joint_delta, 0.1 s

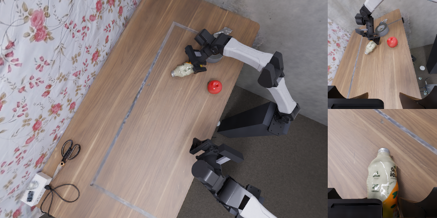R joints -12 145 129 -53 -31 -52, 547 -311 28, 41 44 -80, 72 -70 -1, 74. L joints -12 92 87 -49 43 75, 375 83 229, 28 -76 -59, -91 -1 -42, 72. Camera 519 143 987, 8 -16 -98, -91 -43 0

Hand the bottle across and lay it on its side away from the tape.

R500500500500500500495 L500500500500500500501
